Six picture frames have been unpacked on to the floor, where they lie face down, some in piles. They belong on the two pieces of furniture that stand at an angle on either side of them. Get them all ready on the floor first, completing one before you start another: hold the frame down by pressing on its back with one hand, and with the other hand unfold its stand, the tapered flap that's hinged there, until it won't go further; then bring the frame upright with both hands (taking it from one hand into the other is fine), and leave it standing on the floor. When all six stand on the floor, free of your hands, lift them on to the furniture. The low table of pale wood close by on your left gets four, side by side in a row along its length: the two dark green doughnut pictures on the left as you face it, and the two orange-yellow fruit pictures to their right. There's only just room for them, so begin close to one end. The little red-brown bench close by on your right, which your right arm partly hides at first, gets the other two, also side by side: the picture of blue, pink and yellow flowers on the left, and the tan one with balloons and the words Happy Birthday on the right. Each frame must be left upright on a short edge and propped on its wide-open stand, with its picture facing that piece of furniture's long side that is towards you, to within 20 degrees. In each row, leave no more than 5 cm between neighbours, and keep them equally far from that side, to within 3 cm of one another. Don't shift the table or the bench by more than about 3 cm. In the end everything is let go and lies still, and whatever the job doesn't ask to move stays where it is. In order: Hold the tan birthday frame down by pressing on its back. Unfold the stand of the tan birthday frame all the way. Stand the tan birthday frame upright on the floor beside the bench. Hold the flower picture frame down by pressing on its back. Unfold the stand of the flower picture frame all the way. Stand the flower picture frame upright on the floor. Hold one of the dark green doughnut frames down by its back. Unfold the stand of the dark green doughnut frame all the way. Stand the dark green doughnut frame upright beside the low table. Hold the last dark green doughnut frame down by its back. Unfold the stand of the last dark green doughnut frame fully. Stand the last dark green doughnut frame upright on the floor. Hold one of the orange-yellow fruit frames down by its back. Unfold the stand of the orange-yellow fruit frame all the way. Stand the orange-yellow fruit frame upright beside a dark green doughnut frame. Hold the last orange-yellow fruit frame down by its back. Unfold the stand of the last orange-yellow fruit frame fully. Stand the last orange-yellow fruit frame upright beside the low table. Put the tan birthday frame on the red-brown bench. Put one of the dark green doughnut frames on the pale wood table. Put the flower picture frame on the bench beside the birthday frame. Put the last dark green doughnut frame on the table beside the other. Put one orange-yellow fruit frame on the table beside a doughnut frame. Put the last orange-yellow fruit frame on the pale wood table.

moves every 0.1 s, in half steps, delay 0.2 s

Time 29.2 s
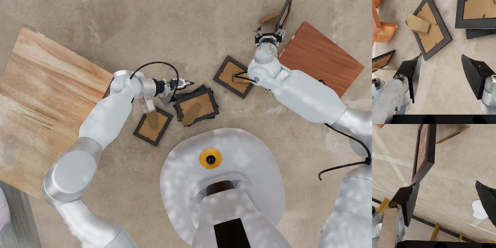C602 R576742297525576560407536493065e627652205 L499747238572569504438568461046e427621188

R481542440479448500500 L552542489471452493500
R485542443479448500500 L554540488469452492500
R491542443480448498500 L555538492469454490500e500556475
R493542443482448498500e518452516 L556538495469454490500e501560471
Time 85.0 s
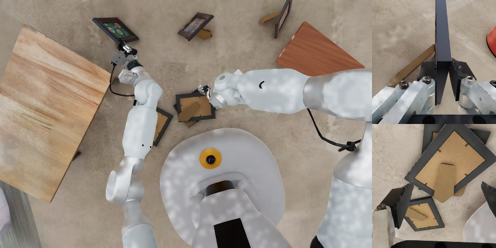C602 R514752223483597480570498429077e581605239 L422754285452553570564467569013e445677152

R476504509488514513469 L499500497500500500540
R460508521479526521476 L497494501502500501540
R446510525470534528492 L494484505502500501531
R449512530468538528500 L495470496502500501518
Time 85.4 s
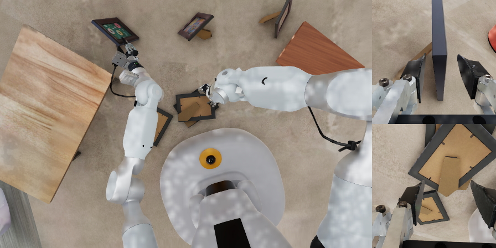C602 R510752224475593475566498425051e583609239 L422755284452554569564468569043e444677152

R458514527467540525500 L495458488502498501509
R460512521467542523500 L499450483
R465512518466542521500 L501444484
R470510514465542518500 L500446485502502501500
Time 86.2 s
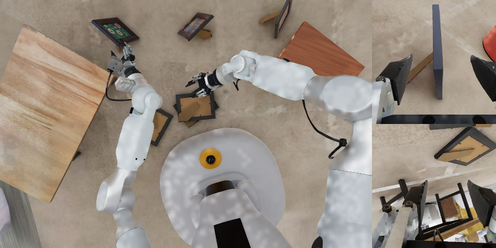C602 R492753231429561464521469407047e595634232 L423741278453554570566469569067e435675143

R484512510465540506500 L579442508486544510500
R487508508464540508500 L587440509486548510500
R489510509465540506500e524546464 L593444504484550510500
R494514505461540502500 L593454498484550510500
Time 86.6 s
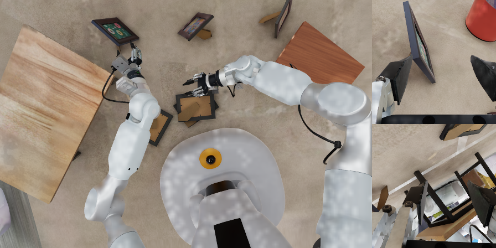C602 R488754233416547474496447415047e598644226 L435733277468560573583480552067e427671140

R493512508460542502500 L590460495486548510500
R498514506460542500500 L588472486486546510500
R497512501460540500500 L588476480486544510500
R501512496459538497500 L582486473486542510500
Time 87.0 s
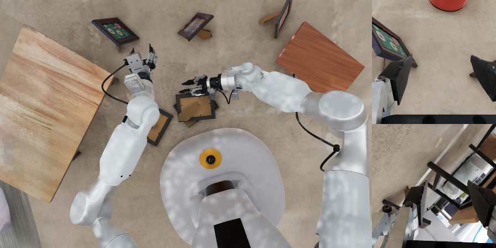C602 R486756235409540488475426438047e603652220 L454726275490569572597492521067e420664142

R503514497457538497500 L579490470487540508500
R506512495457538497500 L570498463487538508500e473454531
R509514492457538497500 L567502460487538508500e472448535
R510514488457536497500 L559512452488536511500
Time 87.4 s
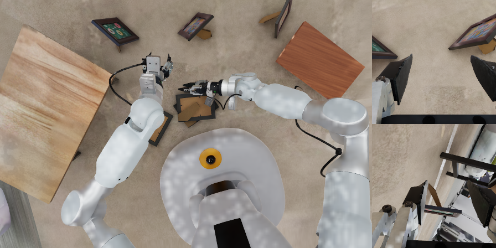C602 R487759236409540502461412472047e608656214 L471726268506577564600499491067e416658146

R512516487456534494500 L558518449489534509500
R515516486456534494500 L554524442487534507500e483460526
R517512485455534496500e529514467 L547524444490532505500e481450534
R522514478453532496500e530514465 L536530438491530508500
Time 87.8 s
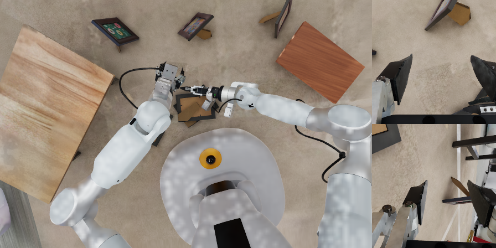C602 R489762235412546512455411513047e613659209 L484730257517584552594503466067e413651151

R524516478453532496500 L534538433489528507500
R525516474453532496500 L531542430489526507500e493470521
R528516471453532496500 L524542430491526508500e493468523
R534516467453532498500 L520546424492526506500
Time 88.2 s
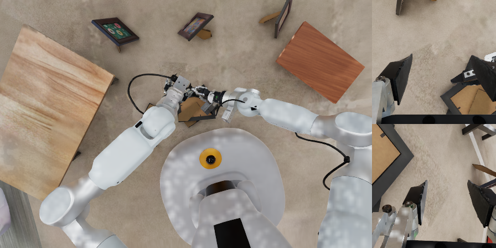C602 R494766231417554516460424552047e618660203 L492737243522589541585503447067e410645155

R536516465454532498500 L514550423492524504500
R542516459454530498500 L504554420492522504500
R544516453453530498500 L499558416492520504500e496480511
R554516448452532499500 L492564412492518504500e498478514
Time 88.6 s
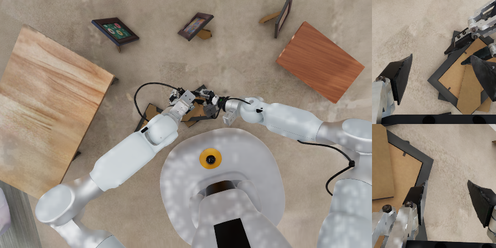C602 R500769224422561515475448582047e624661198 L495747228525592531573503432067e409641157

R559514441454532500500e543496451 L486566412492518506500
R565516433456532501500e547494446 L482568412494516505500
R566514431457532503500 L477572415495512503500
R554512444468522500500 L479556435495508503500e503500505
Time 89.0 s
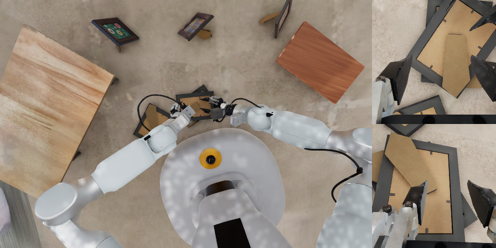C602 R511771214425565512497479598047e631660191 L494760210526594523564501423067e409639158

R537510461481512500500 L485534462497506503500e505492516
R514502483491506501500 L492512493
R506502494 L497502503
L499498508
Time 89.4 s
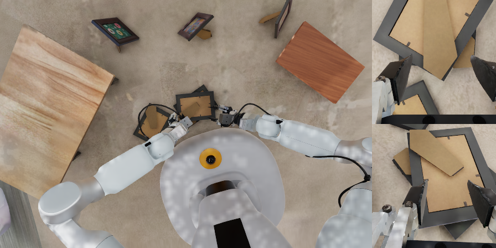C602 R520773205425566510511498599047e637658185 L491770198526595518559499419067e409640158

L501498509
L501498509
L499498508
L500498506
L499498504
hold
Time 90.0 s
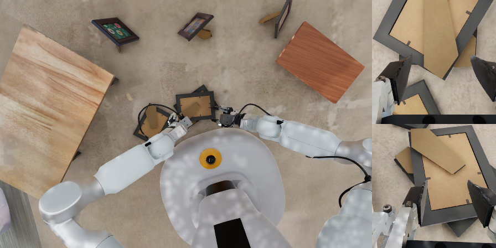C602 R520773204425566509511499599047e637658184 L491771198525595518559500419067e409640158

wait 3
R491508501 L507510504498498499500
R482518503 L514522509
R467532504499500497500 L524542512498496499500
R460544506 L527558513496496499500
R467540504498500499500 L518554510e538528531
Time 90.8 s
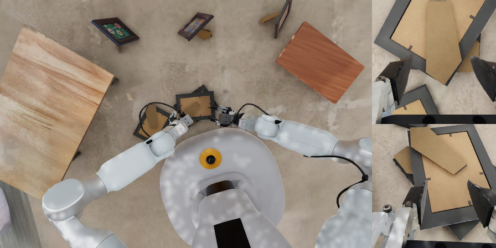C602 R518776204426567509512499599047e635660184 L493773200526595519560500420067e412642160

R485538502 L505544506e528516524
R497528503 L494532498
R500518500 L495522494
R503512499 L499514489
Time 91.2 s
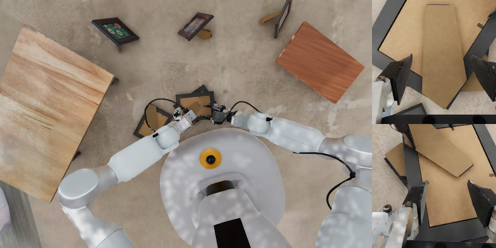C602 R514783205426567509512500599047e629665185 L496782203526595518561498421067e418647164

R503510497 L497510489
R506512494 L498508487
R507512492 L495508488e504496508
R507510492 L495508490e503496509
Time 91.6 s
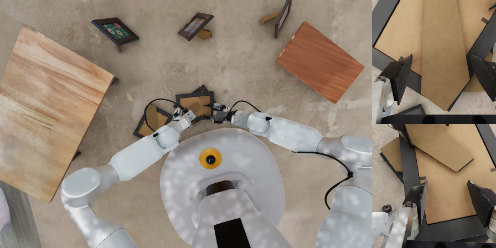C602 R514785206426567509512500599047e628666185 L495785202526595518561498421067e419648164

R507510492 L495508490
R507510492 L495506490
R506510494 L495506490
R506510494 L495506490
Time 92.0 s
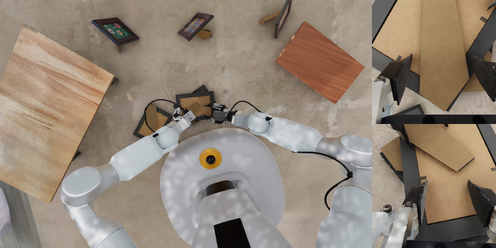C602 R514785205426566509512500599047e628667184 L496785201526595518561498421067e419647165

R507510492 L495506490
R507510492 L495506490
R506510494 L495506490
R507510492 L495506490
R507510492 L495506490
R506510494 L495506490
R506510494 L495506490
R507510492 L495506490
R507510492 L495506490
R506510494 L495506490
R506510494 L496502492
R507510492 L498500493
R507510492 L498498493
R506510494 L499496496
R506510494 L501498496
R506508494
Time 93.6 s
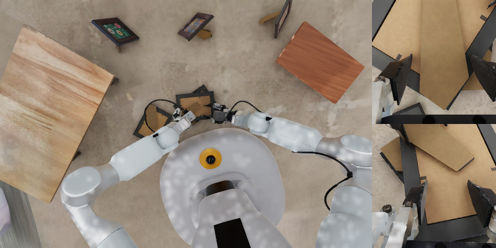C602 R514786205426566509512500599047e628667184 L495785201526595518561498421067e419647165

R506508494
R506508494
R506508494
R506508494
R506508494
R506508494
R506508494
R506508494
R506508494
R506508494
R506508494
R506508494 L500500500500498500460
R506508494 L500500500500498500460
R506508494 L501500498498500499460
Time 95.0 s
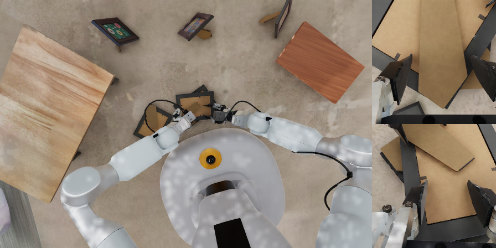C602 R514786205426566509512500599047e628667184 L495785201525595518561498421063e419647165

R508510494 L498500499500500500460
R508510494 L498500499500500500460
R508510494 L498500499500500500460
R508510494 L500496500497500503490
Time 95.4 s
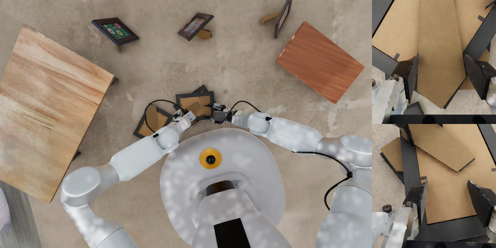C602 R514785205426566509512500599047e628667184 L495784201526595518561498421052e419647166

R508510494 L500492500494500506490
R508510494 L503482503490500512490
R510510495 L505474504488500517490
R512510495 L510470509488500517490e534472559
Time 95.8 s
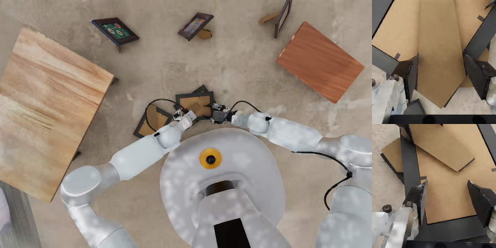C602 R514785205425566509512500599047e627667184 L495784200522597514561498421052e420646168

R511510497 L513468512486502517490e543466570
R511510497 L514470515486504517490
R511510497 L516474516489502515490
R511510497 L513480512493500510490e544470552
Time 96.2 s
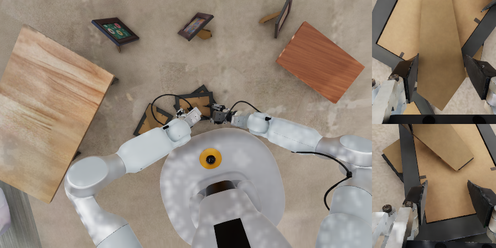C602 R513785205425566509512500599047e627667184 L496778201508600504562498421052e426642177

R511510497 L511486512496500507490e541466549
R511510497 L508492509
R511510497 L506496508
R511510497 L504496508
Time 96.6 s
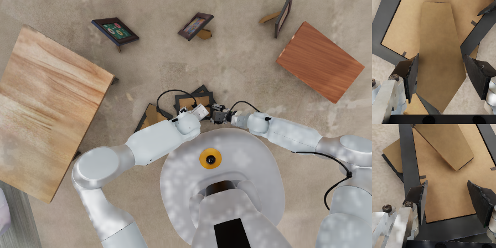C602 R513785205425566509512500599047e627667184 L497775202501600497562498421052e434638186

R511510497 L505496506
R511510497 L505496506
R511510497 L504496508
R511510497 L505498506
R511510497 L505498506
R511510497 L503498505
R511510497 L503498505
R511510497 L503500503
R511508497
R511508497
R510510495 L501500503500500500519
R510510495 L501500503500500500519
R510508495 L499500502500500500516
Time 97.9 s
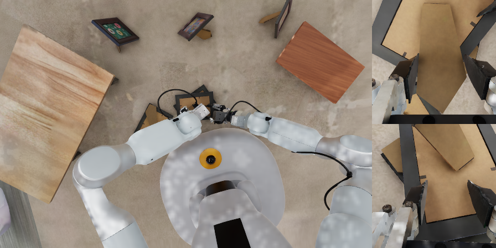C602 R514785205425566509512500599047e627667184 L498775202501600498562498421052e434637187

R508508496 L490504493499500502506
R508508496 L490504491
R510508495 L494502492
R510508495 L500500494
